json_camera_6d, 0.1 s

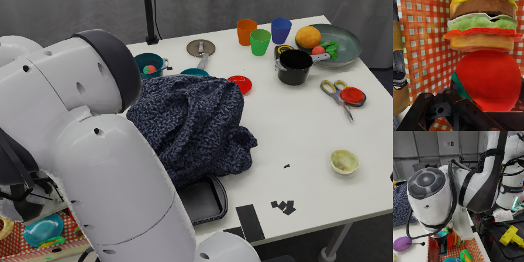R -294 199 1056, 34 57 75, -91 40 11, 72. Camera 965, 0 -66 -75
{"arm": {"position": [-0.294, 0.199, 1.056], "rotation": [0.241, 0.717, -0.654, -0.909, 0.403, 0.107], "gripper": 0.072}}

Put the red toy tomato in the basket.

{"arm": {"position": [-0.295, 0.199, 1.058], "rotation": [0.250, 0.723, -0.644, -0.908, 0.407, 0.104], "gripper": 0.088}}
